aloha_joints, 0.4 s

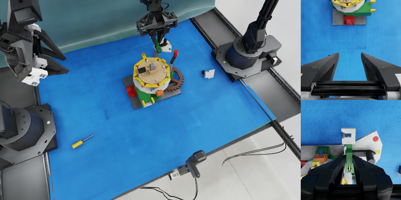R joints -24 10 9 1 70 68, 153 -108 138, -1 -2 -100, -3 -100 2, 9. L joints 4 -45 35 -1 64 6, 14 226 298, 3 -58 -82, -100 1 -5, 37. Camera -331 135 646, 42 -20 -89, -39 -92 2
[0.074, -0.785, 0.617, -0.023, 1.114, 0.109, 0.58, -0.412, 0.177, 0.158, 0.011, 1.220, 1.189, 0.14]

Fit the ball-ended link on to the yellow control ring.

[0.074, -0.785, 0.617, -0.023, 1.114, 0.109, 0.59, -0.412, 0.187, 0.160, 0.010, 1.215, 1.186, 0.00]
